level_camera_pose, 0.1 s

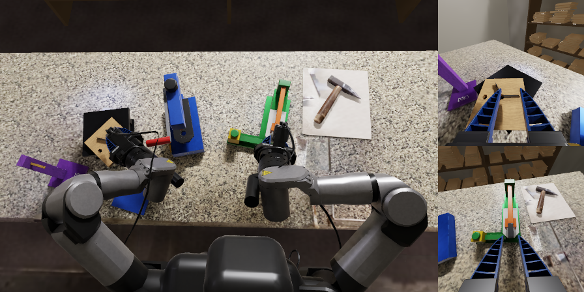R 144 900 282, 15 69 71, 98 1 -21, 32. L -400 928 318, -70 35 63, 67 0 74, 41. Camera 1083, -4 96 28, 100 4 0
R536725321515569571598501479032 L400732329430535563567500574041

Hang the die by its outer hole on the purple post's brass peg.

L400732329430534563567500574041
